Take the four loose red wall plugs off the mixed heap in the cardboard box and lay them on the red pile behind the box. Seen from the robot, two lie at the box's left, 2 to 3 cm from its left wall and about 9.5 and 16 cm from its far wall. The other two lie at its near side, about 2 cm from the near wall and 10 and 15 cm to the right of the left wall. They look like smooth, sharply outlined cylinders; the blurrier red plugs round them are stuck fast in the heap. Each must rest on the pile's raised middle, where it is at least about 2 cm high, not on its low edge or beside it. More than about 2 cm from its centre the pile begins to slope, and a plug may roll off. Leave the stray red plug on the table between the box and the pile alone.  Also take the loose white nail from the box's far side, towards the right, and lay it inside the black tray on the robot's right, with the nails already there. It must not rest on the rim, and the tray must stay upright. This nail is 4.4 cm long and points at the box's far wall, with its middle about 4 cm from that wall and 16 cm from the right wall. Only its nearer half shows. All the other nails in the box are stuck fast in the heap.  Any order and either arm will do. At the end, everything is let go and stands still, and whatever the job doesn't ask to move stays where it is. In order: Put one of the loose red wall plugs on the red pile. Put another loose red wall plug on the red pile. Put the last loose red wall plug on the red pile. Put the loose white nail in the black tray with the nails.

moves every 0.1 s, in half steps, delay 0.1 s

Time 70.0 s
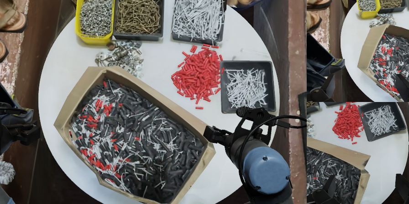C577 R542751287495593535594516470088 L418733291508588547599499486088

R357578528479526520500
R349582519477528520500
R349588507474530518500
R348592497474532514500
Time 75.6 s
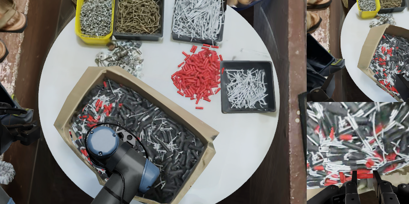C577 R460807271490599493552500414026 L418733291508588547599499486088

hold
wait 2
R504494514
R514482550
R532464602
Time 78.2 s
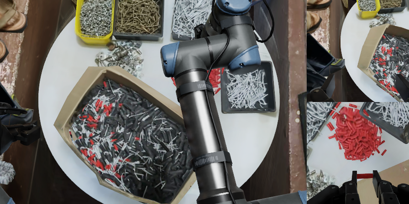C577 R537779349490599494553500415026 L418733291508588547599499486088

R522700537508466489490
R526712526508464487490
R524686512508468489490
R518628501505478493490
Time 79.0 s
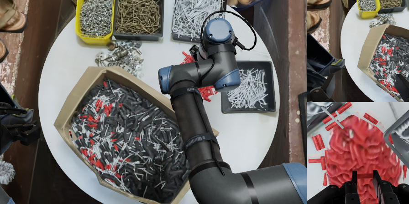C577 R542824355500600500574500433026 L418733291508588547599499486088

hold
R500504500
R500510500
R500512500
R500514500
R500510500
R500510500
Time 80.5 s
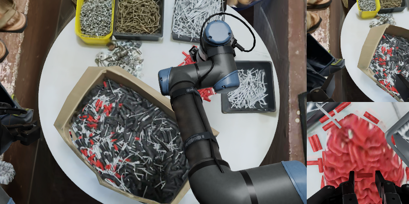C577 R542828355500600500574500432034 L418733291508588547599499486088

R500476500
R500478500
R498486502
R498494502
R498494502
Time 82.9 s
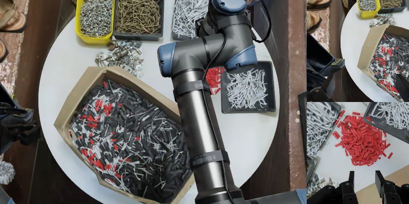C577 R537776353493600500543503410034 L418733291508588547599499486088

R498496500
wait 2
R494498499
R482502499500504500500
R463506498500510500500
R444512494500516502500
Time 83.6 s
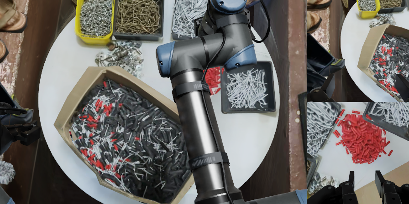C577 R535775352493600500541503409034 L418733291508588547599499486088

R427516489502522502500
R411518486503526504500
R398520481503528504500
R389522477503530504500
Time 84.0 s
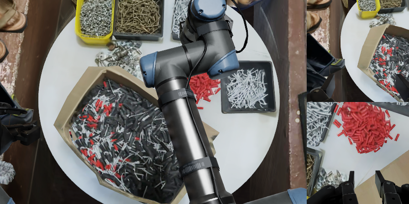C577 R521779351492600502528504404034 L418733291508588547599499486088

R382524470501534504500
R379526464501536506500
R378528458501536506500
R377528450501536508500
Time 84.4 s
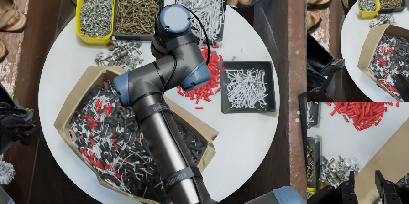C577 R500783345490599505507505400034 L418733291508588547599499486088

R378526446499538508500
R386526443499538508500
R391524440497536509500
R402524440497532509500
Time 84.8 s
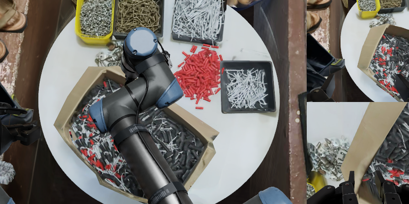C577 R478789336486599507483505402034 L418733291508588547599499486088

R410520441497530509500
R423518445497526507500
R433516450497524507500
R449514459499518506500
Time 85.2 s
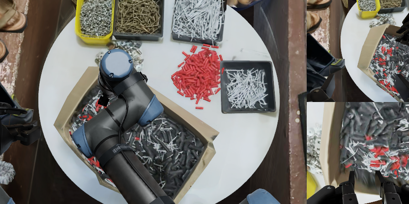C577 R463792325483598508465502406034 L418733291508588547599499486088

R463510467499514504500
R477504479498508502500
R491500491
R497500496
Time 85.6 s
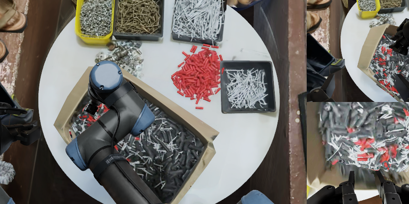C577 R456794320481598508458500409034 L418733291508588547599499486088

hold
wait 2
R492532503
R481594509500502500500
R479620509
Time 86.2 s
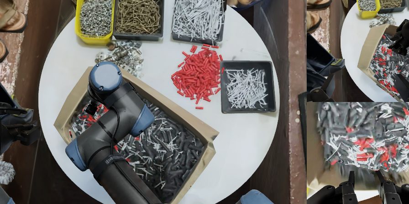C577 R455797320481598509457500410034 L418733291508588547599499486088

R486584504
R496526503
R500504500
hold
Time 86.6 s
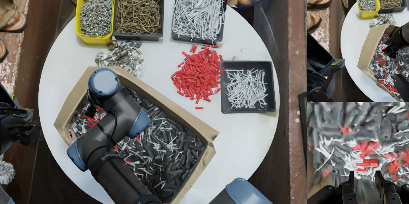C577 R453810321481598509457500410034 L418733291508588547599499486088

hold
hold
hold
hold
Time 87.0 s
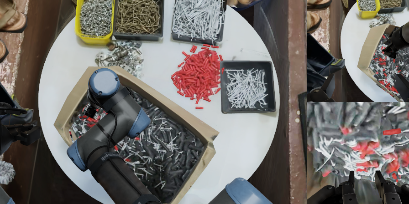C577 R453810321481598509457500410034 L418733291508588547599499486088

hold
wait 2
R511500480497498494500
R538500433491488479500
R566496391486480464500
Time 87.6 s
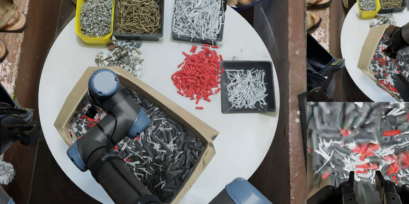C577 R455811319484598507457500410034 L418733291508588547599499486088

R565492397487480466500
R536494446493488483500
R510496486
hold
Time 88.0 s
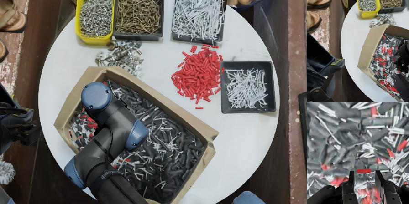C577 R464810305500600500467500406034 L418733291508588547599499486088

hold
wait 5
R500512500
R500524498
R500534500500502500500
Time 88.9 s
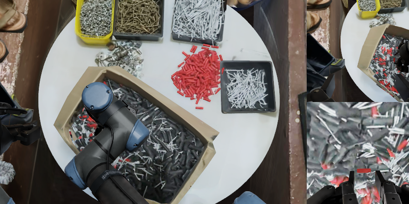C577 R464811305500600500467500406034 L418733291508588547599499486088

R500536498
R498526500
R500520500
R498516500
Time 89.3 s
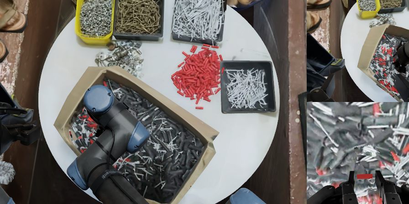C577 R464815304500600500466500406034 L418733291508588547599499486088

R500514500
R500510498
R500506498500500498467
R500504498500500498467
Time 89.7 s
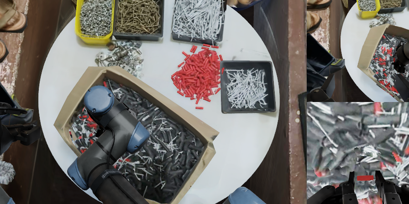C577 R464817305499600500466500406033 L418733291508588547599499486088

R500504500500500498468
R500504500500500500475
R500504500500500500475
R500504500500500500475
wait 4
R500492500
R500480500
R500468500
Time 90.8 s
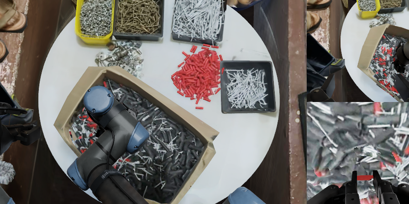C577 R464816304500600500466500406026 L418733291508588547599499486088

R498466500
R498466500
R498466500
R498464500
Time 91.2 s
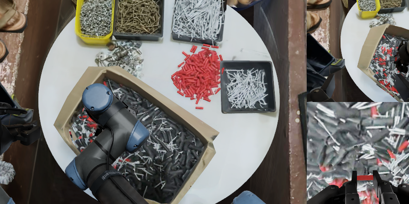C577 R464811304500600500466500406026 L418733291508588547599499486088

R498474500
R498474500
R498472502
R498464502
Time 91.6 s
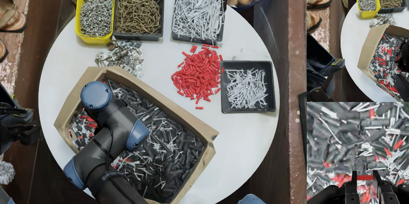C577 R464806304500600500466500406026 L418733291508588547599499486088

R498466500
R498466500
R498466500
R498464500
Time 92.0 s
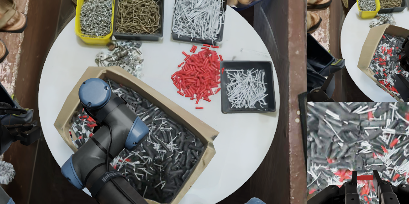C577 R464800304500600500466500406026 L418733291508588547599499486088

R498474500
R498486500
hold
hold
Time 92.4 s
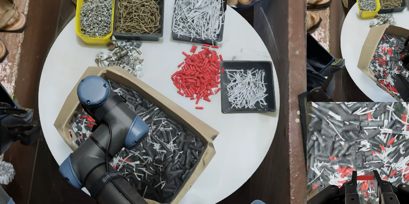C577 R464796304500600500466500406026 L418733291508588547599499486088

hold
R501498504
R508496511500496500490
R522492523498490500490
R536492535498484500490
R548488547498480500490
R557486554498476500490
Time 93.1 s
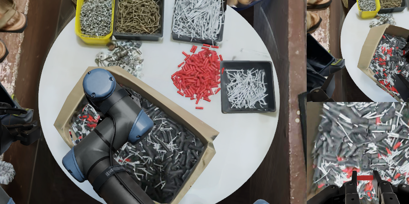C577 R469794310499600499474499403026 L418733291508588547599499486088

R568482560498474500490
R577482565498470502490
R585480568498468502490
R593480566496466503490
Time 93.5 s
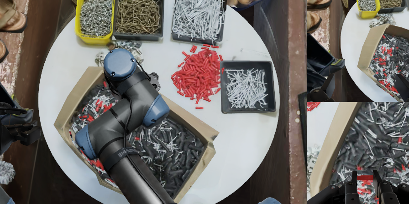C577 R480790320499600498489498401026 L418733291508588547599499486088

R599478566496466503490
R605478563499466504490
R606478558499466504490
R607480552499466504490
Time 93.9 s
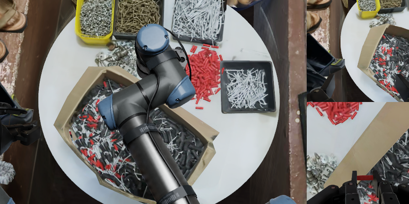C577 R498785331497600497511497401026 L418733291508588547599499486088

R604480546498468502490
R599482539501470504490
R590484533500474502490
R579488526501478504490
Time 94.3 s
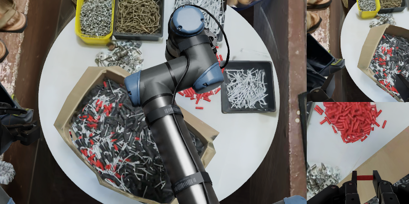C577 R519781340495600496533498406026 L418733291508588547599499486088

R566490522500482502490
R551494514500486502490
R530498510500492500490
R513502504
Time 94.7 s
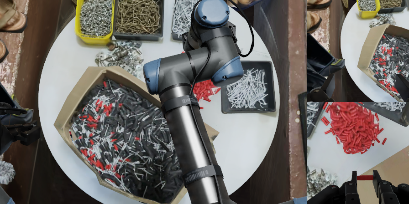C577 R528779343494600496541499409026 L418733291508588547599499486088

R505504503
R502504502
R502504502
hold
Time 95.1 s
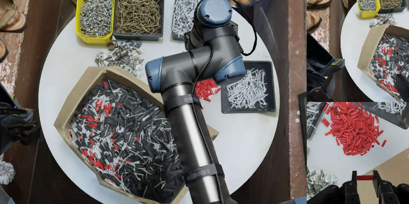C577 R529779343494600496541499409026 L418733291508588547599499486088

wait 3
R503520504500494500490
R506572513498482502490
R512640522498464502490
R518690522499452504490
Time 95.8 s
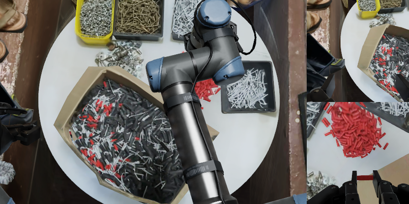C577 R530787345494600495548498412026 L418733291508588547599499486088

R524704512499448504490
R526682500499456506490
R517624495499470504490
R507558495500486502490
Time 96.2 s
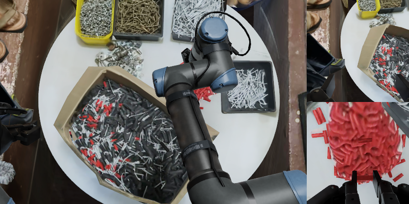C577 R534820347493599493571500430026 L418733291508588547599499486088

R500514498
hold
hold
hold
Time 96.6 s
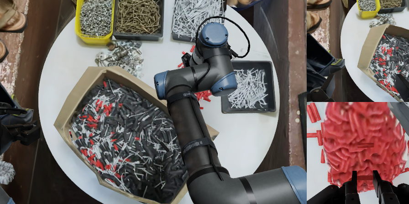C577 R534825346493599492574500432026 L418733291508588547599499486088

R500504500
R500508500
R500512500
R500514500
R500514500
R500510500
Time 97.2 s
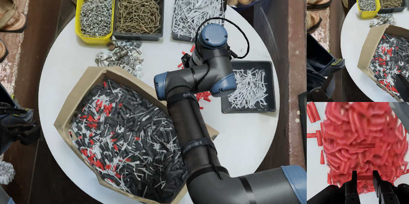C577 R534826347493599493574500432026 L418733291508588547599499486088

R502510498
R502508498498500500514
R500508498498500500507
R500504500498500500507
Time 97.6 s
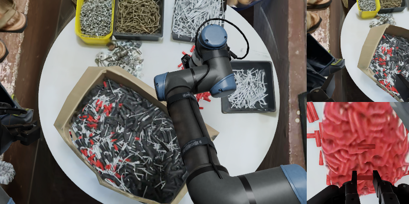C577 R534827346493599492574500432029 L418733291508588547599499486088

hold
hold
R500500500
R500490500
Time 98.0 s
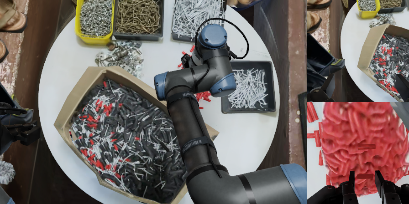C577 R534828346493599492574500432033 L418733291508588547599499486088

R500480500
R500480500
R500488502
R500496502
